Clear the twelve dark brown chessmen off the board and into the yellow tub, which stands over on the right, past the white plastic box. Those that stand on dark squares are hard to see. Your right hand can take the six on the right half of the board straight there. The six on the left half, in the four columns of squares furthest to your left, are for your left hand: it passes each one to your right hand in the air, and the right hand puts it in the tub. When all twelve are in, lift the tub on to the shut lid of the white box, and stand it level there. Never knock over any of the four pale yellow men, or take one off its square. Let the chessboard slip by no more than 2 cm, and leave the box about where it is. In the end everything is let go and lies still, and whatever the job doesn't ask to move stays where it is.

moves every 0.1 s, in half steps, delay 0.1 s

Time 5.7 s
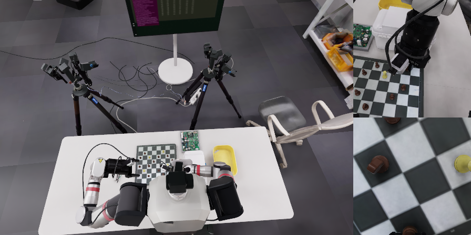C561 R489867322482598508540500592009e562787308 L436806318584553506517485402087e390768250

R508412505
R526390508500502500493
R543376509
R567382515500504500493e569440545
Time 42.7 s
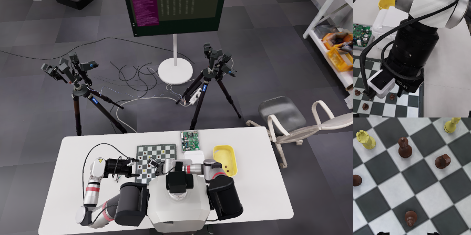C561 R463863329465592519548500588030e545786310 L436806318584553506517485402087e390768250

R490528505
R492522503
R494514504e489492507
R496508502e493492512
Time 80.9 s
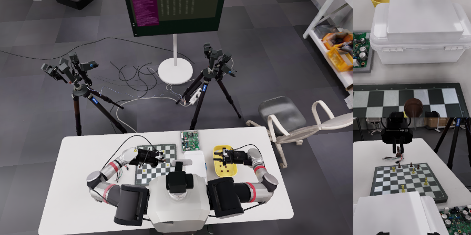C561 R555817340402517510510501599030e611765285 L477827338587549499501496400015e395770287

R409504476504494528500 L604458501500506438490
R415502482504494522500 L612464500502506442490
R423502489503496514500 L616468500502504448490
R440502496502498506500 L604476499501504464490
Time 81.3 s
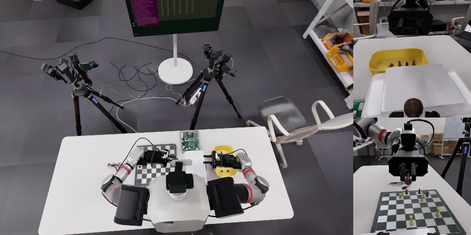C561 R538817337400501507507500600030e605774284 L500819337599509495495499400015e412784287

R450502496 L590486500501502480490
R468502498e499498508 L562492498501502492490
R480500497e501496510 L540496497
R492502497 L516500499
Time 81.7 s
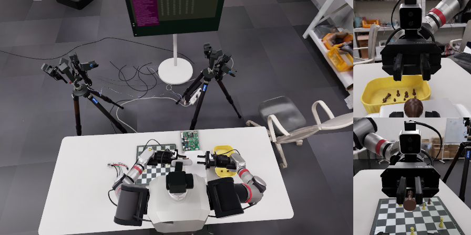C561 R530817337400500507507499600030e603776285 L514818337600500494494500400015e423789289

R496502498 L506498498
hold
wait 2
R492500499
R486500501
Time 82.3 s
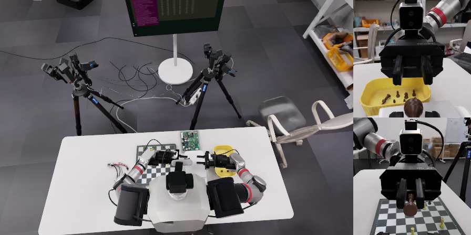C561 R530817337400500507507499600030e603776285 L515818337600500494494500400015e424789290

R470500500
R458500501
R458498499
R462498499
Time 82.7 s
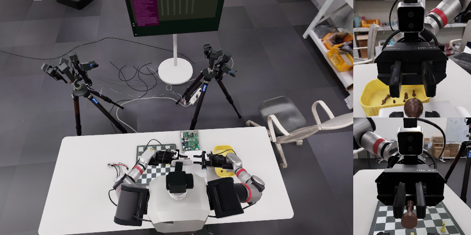C561 R522817337400500507507499600030e601777285 L515818337600500494494500400015e424789290

R468498500
R474498500
R484500501
R490500499
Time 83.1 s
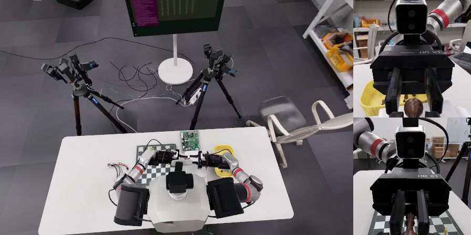C561 R517817337400500506506499600030e600779286 L515818337600500494494500400015e424789290

R494500500498498500470
R496498500498498500470
R500500500500500500484
R500498498500500500484
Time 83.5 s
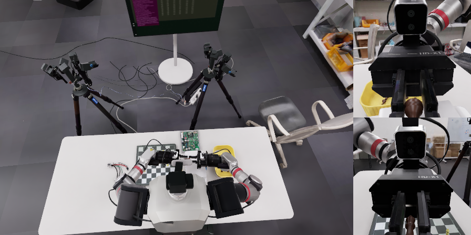C561 R516817338400500506506500600017e599779286 L515818337600501494494500400015e424789290

R500498500500500500484
R498500500
R500500500
L500500500500500500516
L498500500500500500516
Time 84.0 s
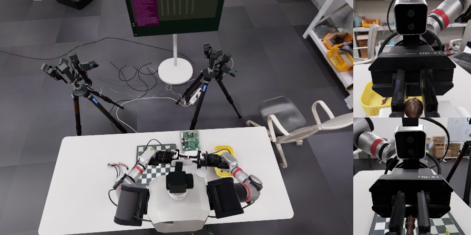C561 R516817338400500506506500600017e599779286 L515818337600501494494500400017e424789290

L498500500500500500512
L496500502
R512500499 L486500501
R524500500 L476502504
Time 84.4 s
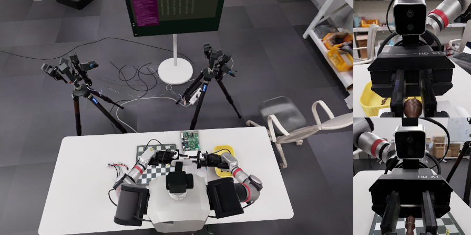C561 R517817337400500505505500600017e601778286 L514817337600501493493500400029e422789290

R556502504499504490490 L451502509500498506500
R578504505495506482490 L433504511499496514500
R597510515492508465490 L413506518498496528500
R607512522489510453490 L400510521497494538500
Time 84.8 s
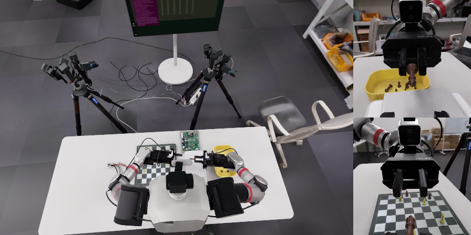C561 R531818339401514509509503600017e608769285 L501818339599511495495498400029e413784289

R606516526488510447490 L396512527499494544500
R600522527488512445490 L398514527499494548500
R592528529488512443490 L402514531498494550500
R586534528486510441490 L404516531498494550500
